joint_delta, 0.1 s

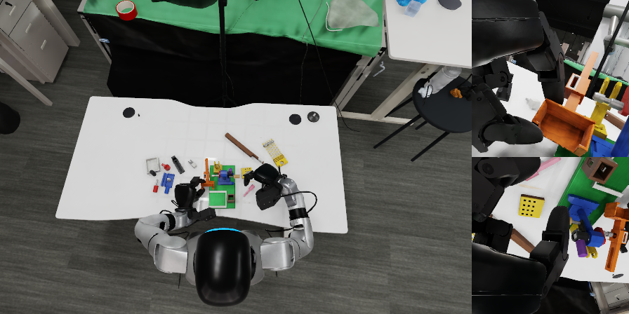R joints -9 -36 9 4 -22 -32 33, 243 -96 106, -22 40 -89, 61 77 19, 41, tips 2 60 135, 0 111 130, -42 45 65. L joints -29 41 -95 16 -13 8 91, 273 106 45, 61 -37 -70, -74 5 -68, 27, tips 14 -67 126, 13 -101 131, -36 -43 61. Camera -3 -33 1091, 36 0 -93, -2 -100 0

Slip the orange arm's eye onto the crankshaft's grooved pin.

R500500500500501500500506t500500500i500500500 L503498501494504497503473t500500500
